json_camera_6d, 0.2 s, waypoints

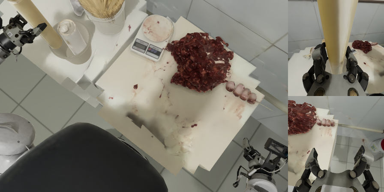R 432 185 771, 41 -56 72, 88 46 -14, 121. L -364 -266 720, 76 -65 8, 65 74 -16, 57. Camera 996, 0 -21 -98
{"right": {"position": [0.432, 0.185, 0.771], "rotation": [0.254, -0.693, -0.675, 0.878, 0.458, -0.140], "gripper": 0.121}, "left": {"position": [-0.364, -0.266, 0.720], "rotation": [-0.045, -0.175, -0.984, 0.652, 0.741, -0.162], "gripper": 0.057}}

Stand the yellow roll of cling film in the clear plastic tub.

{"right": {"position": [0.432, 0.185, 0.771], "rotation": [0.254, -0.693, -0.675, 0.878, 0.458, -0.140], "gripper": 0.121}, "left": {"position": [-0.359, -0.266, 0.745], "rotation": [-0.028, -0.202, -0.979, 0.653, 0.738, -0.171], "gripper": 0.017}}
